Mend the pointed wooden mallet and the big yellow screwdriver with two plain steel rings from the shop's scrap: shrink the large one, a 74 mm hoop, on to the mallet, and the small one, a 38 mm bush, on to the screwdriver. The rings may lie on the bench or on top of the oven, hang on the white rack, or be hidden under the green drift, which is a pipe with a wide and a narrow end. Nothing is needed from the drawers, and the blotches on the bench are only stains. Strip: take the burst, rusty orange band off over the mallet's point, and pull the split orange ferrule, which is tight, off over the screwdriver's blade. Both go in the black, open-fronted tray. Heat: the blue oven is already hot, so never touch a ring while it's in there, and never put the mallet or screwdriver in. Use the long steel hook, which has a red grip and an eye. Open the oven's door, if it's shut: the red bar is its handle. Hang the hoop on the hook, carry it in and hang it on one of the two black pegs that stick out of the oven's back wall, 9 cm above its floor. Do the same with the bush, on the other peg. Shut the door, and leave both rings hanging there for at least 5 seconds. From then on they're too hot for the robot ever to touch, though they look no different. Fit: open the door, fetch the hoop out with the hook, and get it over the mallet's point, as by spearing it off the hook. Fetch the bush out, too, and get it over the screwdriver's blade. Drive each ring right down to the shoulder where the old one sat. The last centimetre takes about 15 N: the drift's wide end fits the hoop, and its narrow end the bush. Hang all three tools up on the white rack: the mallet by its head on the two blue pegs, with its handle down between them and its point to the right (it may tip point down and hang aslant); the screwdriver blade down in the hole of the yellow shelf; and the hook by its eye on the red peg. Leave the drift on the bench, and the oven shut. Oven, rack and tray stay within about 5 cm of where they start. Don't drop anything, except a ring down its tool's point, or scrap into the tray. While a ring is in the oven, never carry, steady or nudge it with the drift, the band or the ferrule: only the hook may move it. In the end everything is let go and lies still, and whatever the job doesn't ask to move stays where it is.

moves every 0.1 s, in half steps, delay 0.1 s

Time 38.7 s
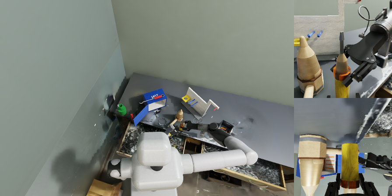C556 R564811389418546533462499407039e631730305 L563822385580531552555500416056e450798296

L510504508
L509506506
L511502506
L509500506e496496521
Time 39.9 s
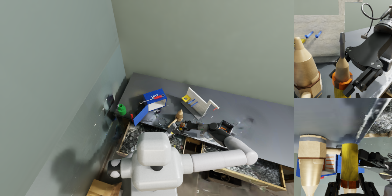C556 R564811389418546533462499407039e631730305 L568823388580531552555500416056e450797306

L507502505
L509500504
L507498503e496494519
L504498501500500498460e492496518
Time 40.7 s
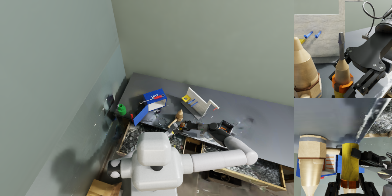C556 R564811389418546533462499407039e631730305 L569823390580531552555500416036e450796309

L500500500500500500465
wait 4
R500478500
R502456500
R502416502
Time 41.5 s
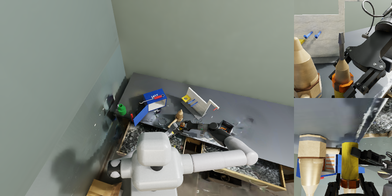C556 R564809388418546533462499407039e631729304 L569823390580531552555500416036e450796309

R505396503
R505384505
R505384505
R507428503
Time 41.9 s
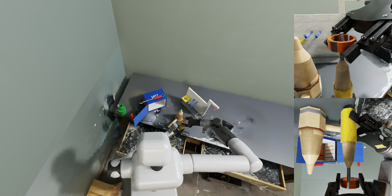C556 R564789388417546532463498407039e632727295 L569824390580531552555500416036e450796309

R507474503
R506500499
R504502499
R504502499
R504502499
R504500499
hold
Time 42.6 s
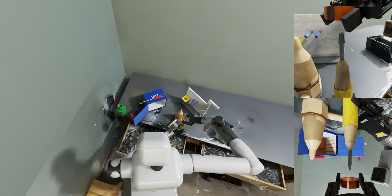C556 R564783389417545533462499407039e632726292 L569824390580531552555500416036e450796309

hold
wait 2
R564514513496514493490e499496484
R712538527490550480490e495486448
R834544513484578471490e489476420
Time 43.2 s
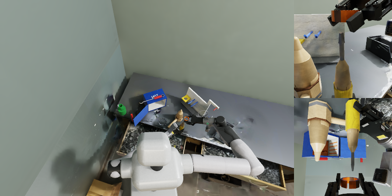C556 R575785391422549539455499411039e631726290 L569824390580531552555500416036e450796309

R730526494488552480490e491484447
R643508480491534488490e493488467
R565502488497516495490e497494484
R538500494499508496490
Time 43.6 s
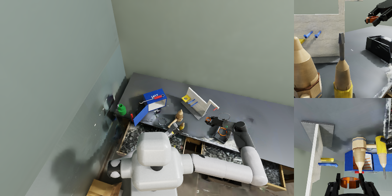C556 R616790390446562557428500431039e630723280 L569824390580531552555500416036e450796309

hold
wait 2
R525518503493506495490e502498512
R585564498476520485490e507496535
R649610489458534474490e511498561
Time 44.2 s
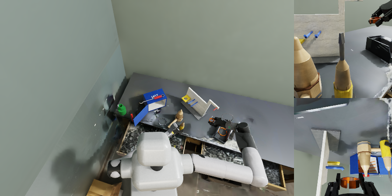C556 R624793389452567557423500436039e630723281 L569824390580531552555500416036e450796309

R678630471451540470490e510504576
R663614459455538471490e507512570
R609578463467526480490e502512549
R542534485486510493490e501508522
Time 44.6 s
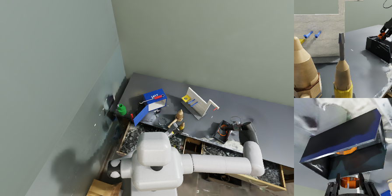C556 R656815383480589542409500458039e632723292 L569824390580531552555500416036e450796309

R506510499
R496502501
R496502501
hold
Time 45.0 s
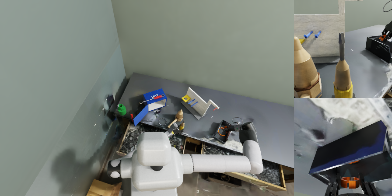C556 R659818382483591539408500460039e632724295 L569824390580531552555500416035e450796309

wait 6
L500512500
L500524498502500500490
L500532498
L501528496502502502490
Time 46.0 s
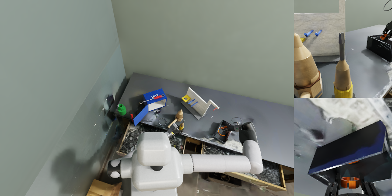C556 R659818382483591539408500460039e632724295 L569826390579530553555501417035e450796310

L503520493e495496513
L503514495e493496516
R500500500500500500516 L498508500502500502519
R500500500500500500516 L498506500500500502519
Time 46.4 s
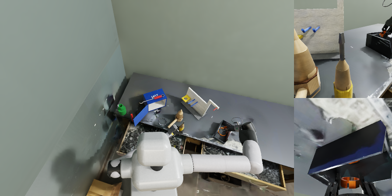C556 R659818382483591539408500460039e632724295 L570830390580530552555501416036e450795311

R500500500500500500514 L500502498500500500517
hold
L499504496
L499504496
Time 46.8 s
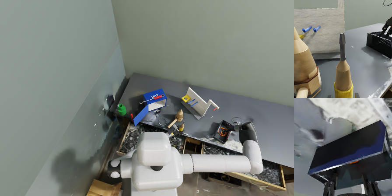C556 R659818382483591539408500460053e632724295 L570830390579530553555502416053e450795311

L499504496
R500488500 L491492494
R500476500 L481480490
R502460502502500500486 L476466485
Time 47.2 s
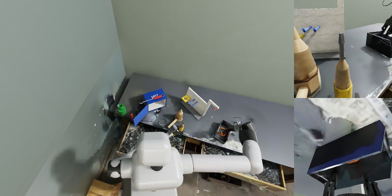C556 R658817382483591538408499460053e632724294 L568829389579531552555502416053e449795311

R508452498502502500486 L474460483
R506448499502502500490 L474460481
R506446499 L472460483e460496496
R504464499 L483476489e474496501
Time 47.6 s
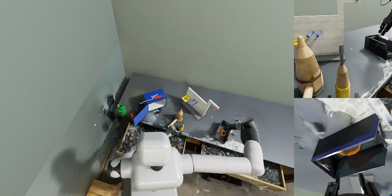C556 R658809382483591538408500460040e632723292 L563822385579531553555501416053e442796308

R506484501 L495490497
R505494497
R505494497 L500496500
R503496497
R505496497
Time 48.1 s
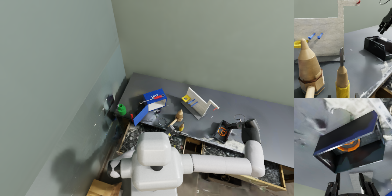C556 R659806382483591539408500460040e631722291 L562820384580530553555502416053e440795309

R504496499
hold
hold
hold
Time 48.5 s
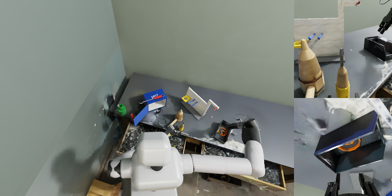C556 R659805382483591539408500460040e631722290 L562820384580530553555502416053e439795309

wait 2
L495498505502502502500e495498505
L483492518505508503500e481492518
L467484536512514508500e465482536
L447472556519518512500e450470552
L429460570522524516500e435456561
